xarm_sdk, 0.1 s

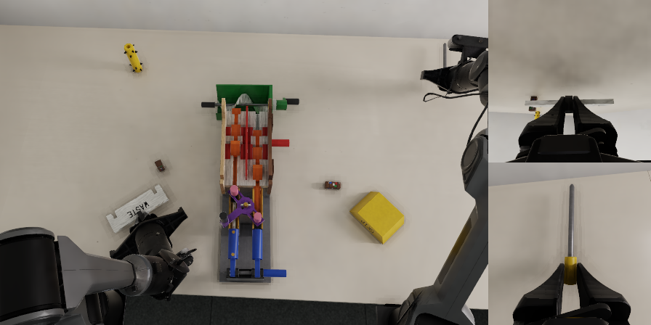R 562 -456 39, 46 -9 -88, -16 -99 2, 15. L 177 241 45, 57 41 -71, -59 81 -1, 9. Camera -3 12 840, 38 3 -93, 5 -100 -1
right.set_servo_cartesian([561.7, -455.5, 39.3, 178.7, -28.0, -8.4])
right.set_gripper_position(136)
left.set_servo_cartesian([177.3, 241.1, 45.0, -179.2, 45.1, -143.2])
left.set_gripper_position(85)

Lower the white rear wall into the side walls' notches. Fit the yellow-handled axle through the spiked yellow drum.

right.set_servo_cartesian([561.1, -464.5, 71.4, 167.9, -31.6, 1.9])
right.set_gripper_position(0)
left.set_servo_cartesian([183.9, 215.0, 83.6, -170.4, 39.8, -132.2])
left.set_gripper_position(0)
